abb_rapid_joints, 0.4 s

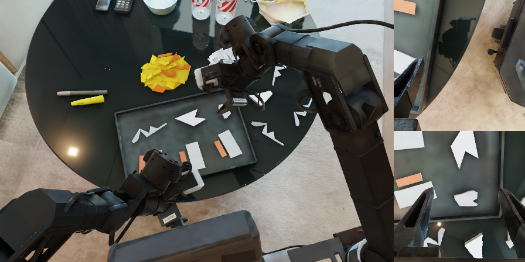R joints 18 133 -107 41 20 -68, 429 -132 124, 5 43 -90, 100 -7 3, 68. L joints -49 117 -46 -6 -2 28, 217 31 77, 7 -35 -94, -98 -20 1, 98. Camera 103 6 819, 34 -9 -94, -25 -97 0
T_ROB_R: MoveAbsJ [17.5,133.4,-107.0,40.9,19.6,-68.1], vmax, fine, tool0;
T_ROB_R: g_MoveTo 68.5;
T_ROB_L: MoveAbsJ [-49.3,116.6,-46.0,-5.6,-2.5,27.7], vmax, fine, tool0;
T_ROB_L: g_MoveTo 98.2;

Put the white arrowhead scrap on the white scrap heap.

T_ROB_R: MoveAbsJ [18.7,141.5,-117.1,43.2,21.1,-71.8], vmax, fine, tool0;
T_ROB_R: g_MoveTo 67.7;
T_ROB_L: MoveAbsJ [-48.7,106.9,-32.1,-9.4,-2.2,28.6], vmax, fine, tool0;
T_ROB_L: g_MoveTo 99.5;
